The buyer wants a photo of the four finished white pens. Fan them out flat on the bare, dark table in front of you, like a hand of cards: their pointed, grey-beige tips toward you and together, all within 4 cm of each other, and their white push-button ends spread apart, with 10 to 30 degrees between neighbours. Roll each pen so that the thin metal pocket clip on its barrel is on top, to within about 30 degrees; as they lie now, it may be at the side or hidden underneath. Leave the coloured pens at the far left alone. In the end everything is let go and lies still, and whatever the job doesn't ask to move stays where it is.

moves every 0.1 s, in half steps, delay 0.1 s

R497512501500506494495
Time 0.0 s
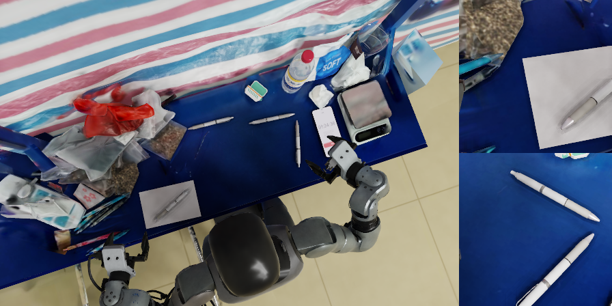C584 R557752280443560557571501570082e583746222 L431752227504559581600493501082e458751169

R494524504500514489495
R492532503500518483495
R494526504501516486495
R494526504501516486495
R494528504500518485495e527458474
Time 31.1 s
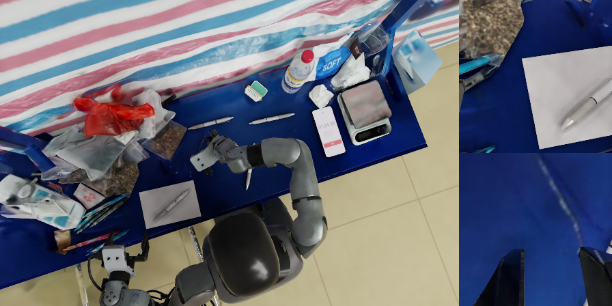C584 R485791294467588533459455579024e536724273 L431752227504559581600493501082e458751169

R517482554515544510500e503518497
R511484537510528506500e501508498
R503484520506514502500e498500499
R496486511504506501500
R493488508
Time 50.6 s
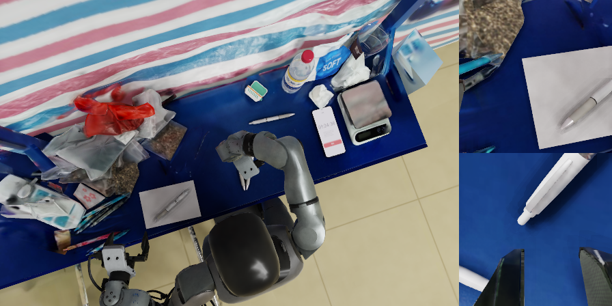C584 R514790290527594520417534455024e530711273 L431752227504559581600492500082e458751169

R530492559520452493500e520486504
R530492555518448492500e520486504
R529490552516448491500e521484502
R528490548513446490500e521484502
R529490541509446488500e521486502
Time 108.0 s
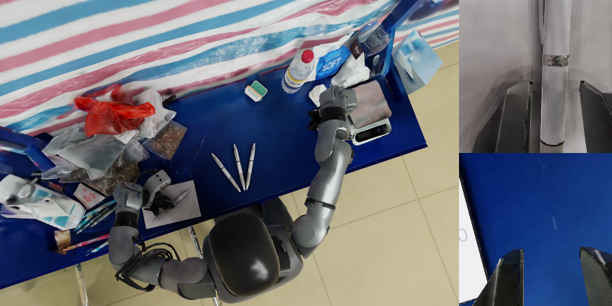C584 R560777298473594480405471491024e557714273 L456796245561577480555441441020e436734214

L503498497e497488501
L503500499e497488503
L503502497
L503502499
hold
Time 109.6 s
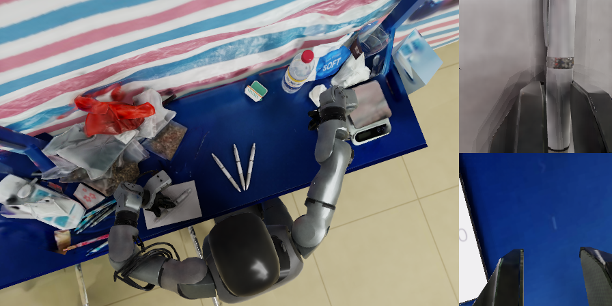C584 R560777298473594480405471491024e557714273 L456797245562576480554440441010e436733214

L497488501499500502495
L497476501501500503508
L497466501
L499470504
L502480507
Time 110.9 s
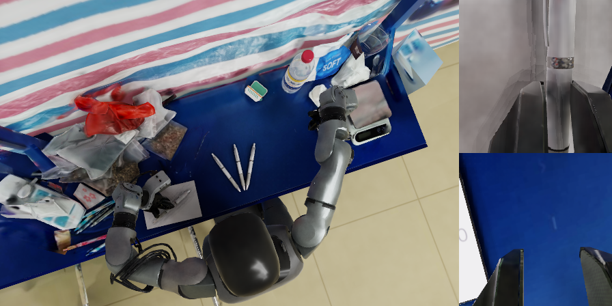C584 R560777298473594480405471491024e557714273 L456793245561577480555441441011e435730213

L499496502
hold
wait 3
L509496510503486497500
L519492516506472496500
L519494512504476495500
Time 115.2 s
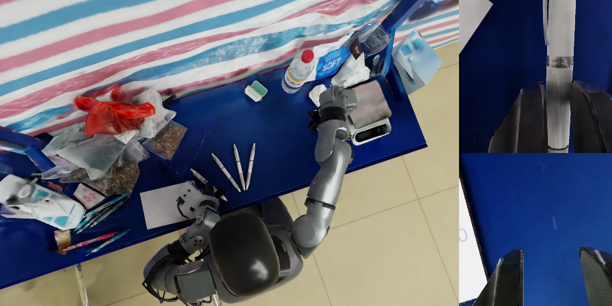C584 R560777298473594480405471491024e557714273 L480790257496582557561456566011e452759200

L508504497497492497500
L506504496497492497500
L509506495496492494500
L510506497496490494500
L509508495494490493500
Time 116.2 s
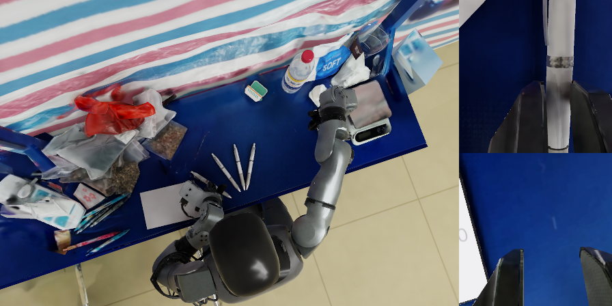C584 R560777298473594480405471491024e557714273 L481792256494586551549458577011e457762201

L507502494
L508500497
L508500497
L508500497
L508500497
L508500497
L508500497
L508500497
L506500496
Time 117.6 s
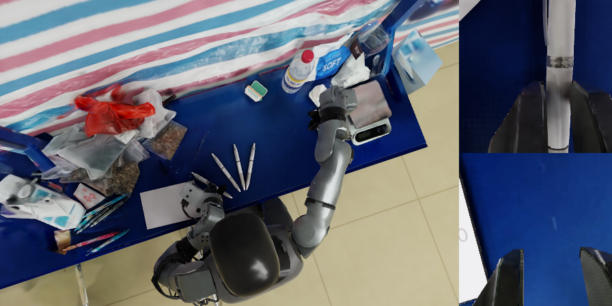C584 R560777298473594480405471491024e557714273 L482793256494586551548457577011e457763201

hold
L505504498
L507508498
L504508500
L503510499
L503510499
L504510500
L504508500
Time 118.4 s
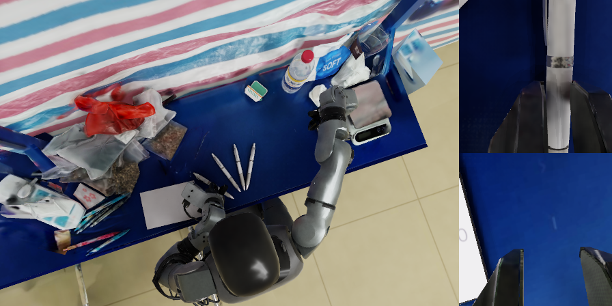C584 R560777298473594480405471491024e557714273 L483794256495586551548457577011e458763200

L503508499
L503510499
L503510499
L503510499
L503508499
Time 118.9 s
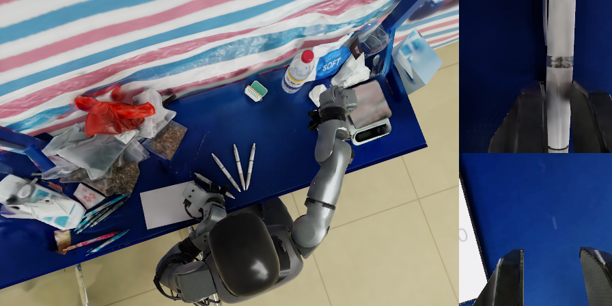C584 R560777298473594480405471491024e557714273 L484796256495586551548457577011e459764200

L504508500
L504510500
L504510500
L503508499
L501506496
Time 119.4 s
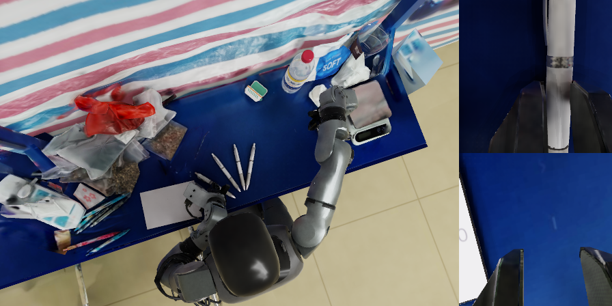C584 R560777298473594480405471491025e557714273 L484797256495585552547456576011e459764200

L501506496
L501506496
L501506496
L502506494
L502506494
L501506496
L501504496
L502504494
L502506494
L501506496
L501504496
L502502494496500500515
L502500494496500500515
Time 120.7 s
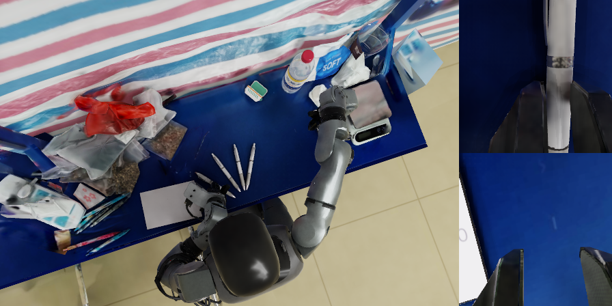C584 R560777298473594480405471491025e557714273 L484797257495585553547456576015e460764200

L500496494496500500509
L498496493
L499486491
L502476490
L502470490
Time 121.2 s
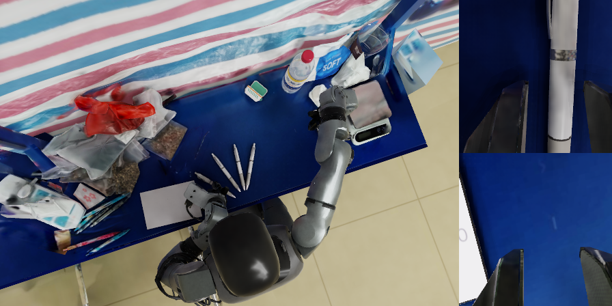C584 R560777298473594480405471491025e557714273 L485795255495587550547458578024e459764199

L496472490512500496500
L489474489519500490500
L492482493516500491500
L499486502511500494500
L502492505
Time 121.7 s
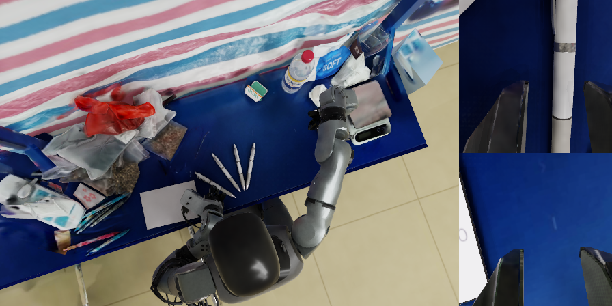C584 R560777298473594480405471491025e557714273 L483791253498583556545450574024e457762196

L499496502
L497496501
hold
hold
hold
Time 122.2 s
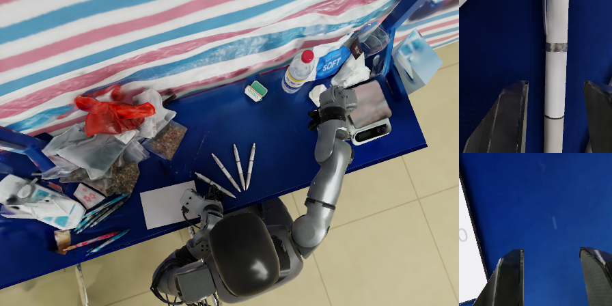C584 R560777298473594480405471491025e557714273 L483791253498582557545450574024e457762195

hold
hold
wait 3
L511504504500500500506
L522508509500500500506
L523510511
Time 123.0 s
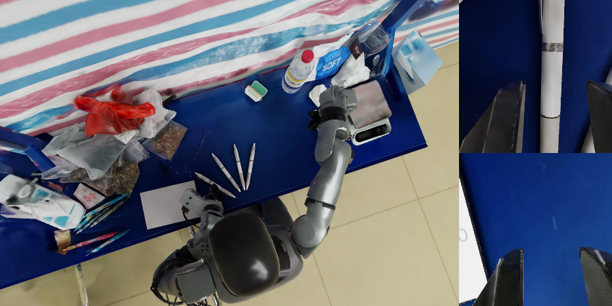C584 R560777298473594480405471491025e557714273 L485791254499582558544448574029e458763196

L512520507
L504528501
L501528503
L505522504
L508512507
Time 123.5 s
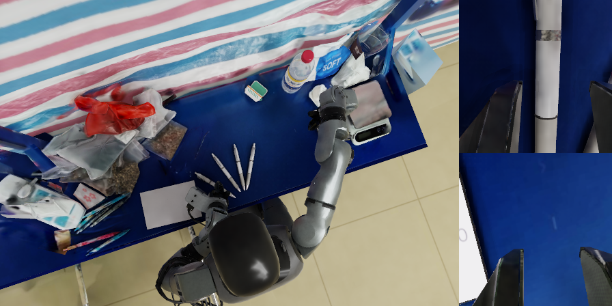C584 R560777298473594480405471491025e557714273 L486795255497581558545449574029e461764197

L510506508
L511504511
L511504511e519508507
L509502510e517508507
L505498509
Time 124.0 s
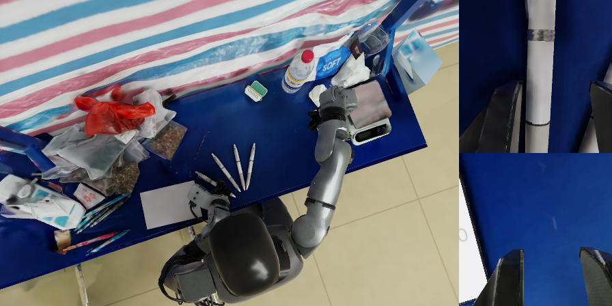C584 R560777298473594480405471491025e557714273 L489796257499582558544449574029e462765198

L505496509
L507492509
L507492509
L506492511
L508492512
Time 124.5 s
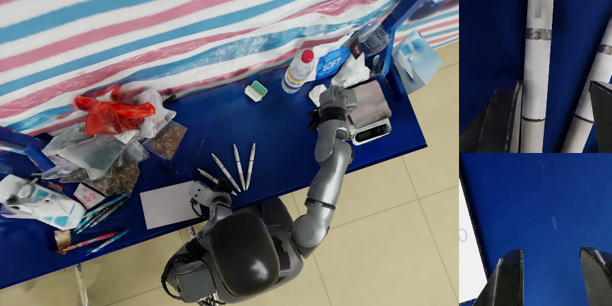C584 R560777298473594480405471491025e557714273 L490794259498582557544449574029e464766200

L506494511
L505486509
L502478505
L498482499e509502499
L493488495e506502490
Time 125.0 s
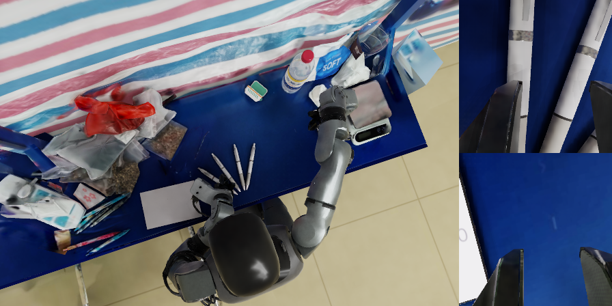C584 R560777298473594480405471491025e557714273 L490791260498582557544450574029e465766202

L491494494
L491494496
L493496495
L496496494
L498498495
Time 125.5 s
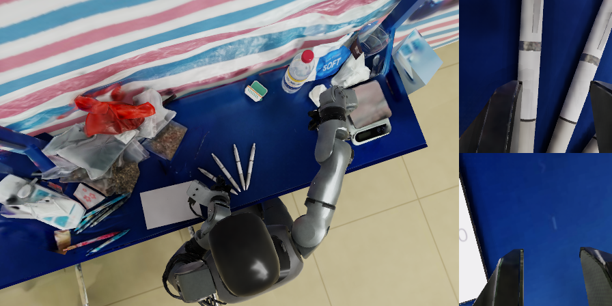C584 R560777298473594480405471491025e557714273 L488790259497582558544449574029e464766200

L498498495
L498500495
L498498495
L498500495e507502488
L498498495e507502488
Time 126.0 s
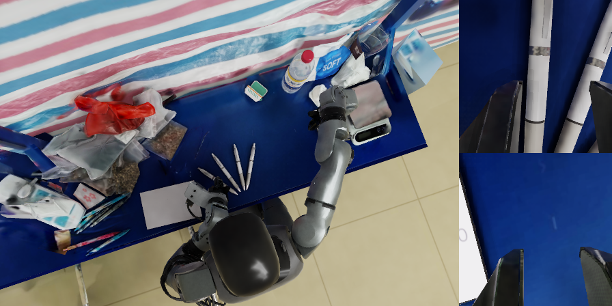C584 R560777298473594480405471491025e557714273 L486790258497582557544450574029e463765198

L498500495
L498496499
L498498495
L498498495
L498500495
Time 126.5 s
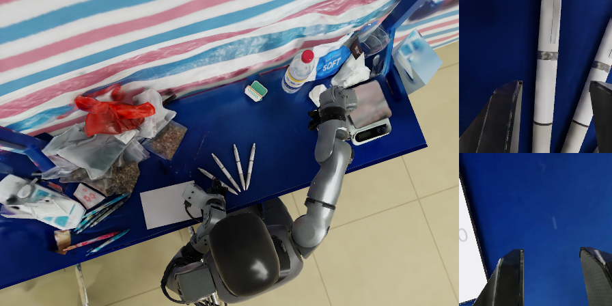C584 R560777298473594480405471491025e557714273 L485790257497582558544449574029e463765196

L500500496
hold
L505500498
L504500500
L504500500
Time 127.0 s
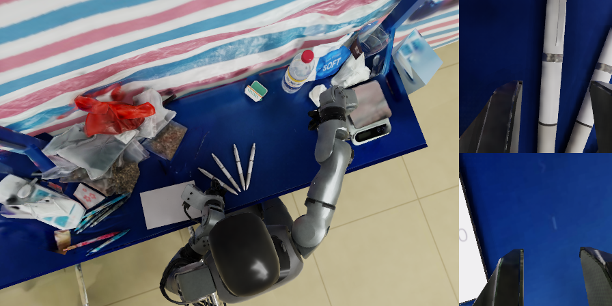C584 R560777298473594480405471491025e557714273 L484790256497582558544449574030e462765196

L504500500
hold
L503502499
L503500499
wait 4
L493498502501496503500e503500499
L473490504507488509500e501500492
L444478506515478517500e501498481
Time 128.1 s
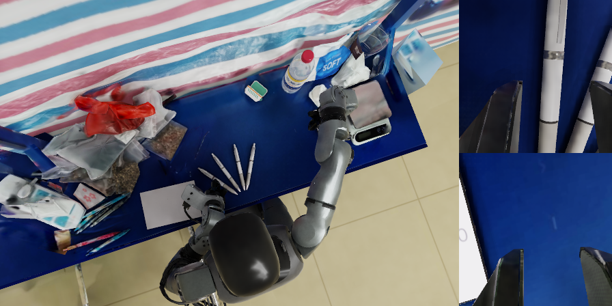C584 R560777298473594480405471491025e557714273 L483789256496581558544450574030e463765194

L416464505524468527500e501496470
L397452500527462534500e501494466
L386440494531458540500e501492464
L387432486531460542500e501492464
L400432480527464541500e500492468
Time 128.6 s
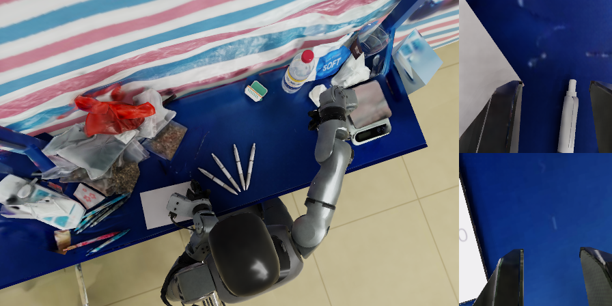C584 R560777298473594480405471491025e557714273 L463780255462565565537446576030e463764189

L419438481523470535500e501492477
L446456485516480526500e500494485
L471476491509488514500e499496491
L489490496504496506500
L496496499
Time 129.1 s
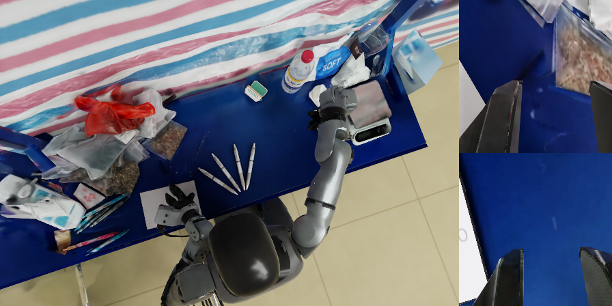C584 R560777298473594480405471491025e557714273 L453772252443551565535444575030e463763185

hold
hold
hold
hold
hold
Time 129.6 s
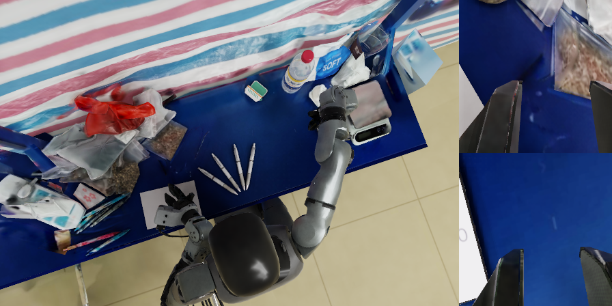C584 R560777298473594480405471491025e557714273 L452772252443550565536444575030e463763185

hold
hold
hold
hold
hold
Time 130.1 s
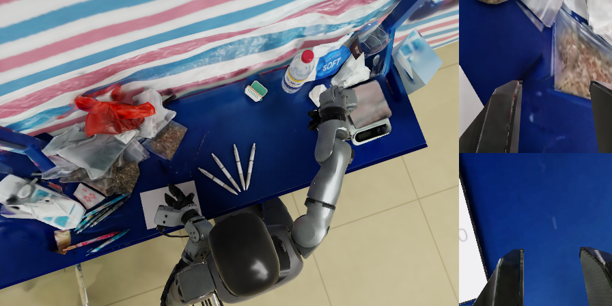C584 R560777298473594480405471491025e557714273 L452772252443550565536444575030e463763185

hold
hold
hold
hold
hold
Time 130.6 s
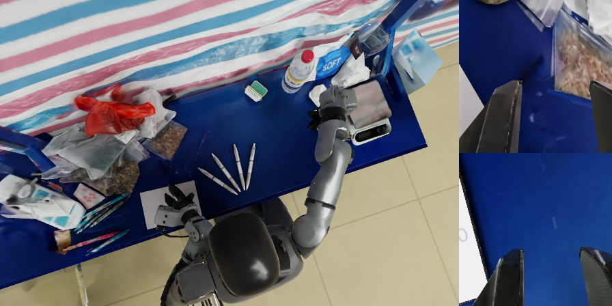C584 R560777298473594480405471491025e557714273 L452772252443550565536444575030e463763184

done
